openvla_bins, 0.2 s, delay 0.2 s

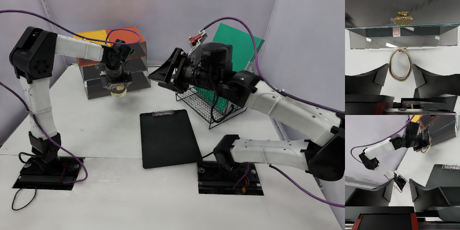R -43 -112 652, -79 -30 53, 48 24 85, 50. L -258 -141 1004, -20 12 97, 95 -21 23, 73. Camera 637, 0 -76 -65

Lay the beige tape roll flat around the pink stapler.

128 128 128 128 128 128 138 128 128 128 127 127 128 90
